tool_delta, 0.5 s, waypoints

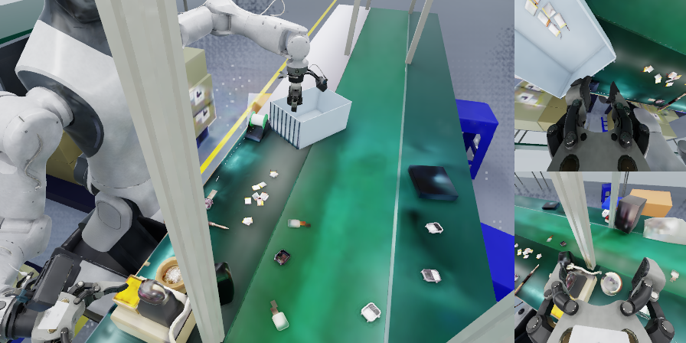R -228 513 190, 96 27 2, 1 2 -100, 121. L 149 609 1057, 3 100 0, -7 0 -100, 30. Camera 803, 0 67 74, 100 0 0

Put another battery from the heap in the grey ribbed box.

L432647529498498568501
